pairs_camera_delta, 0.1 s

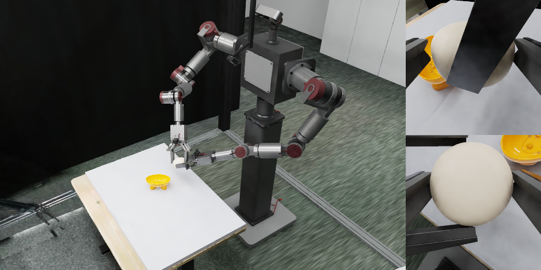R -123 147 1949, 1 100 2, -90 0 43, 67. L -122 146 1949, -88 18 44, 34 -39 86, 72. Camera 1346, 0 -83 -56

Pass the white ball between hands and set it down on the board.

R: position x=+0 y=+0 z=+0 rotation rx=+0.0 ry=+0.1 rz=+0.0 grip=-41 | L: position x=+0 y=+0 z=+0 grip=-41
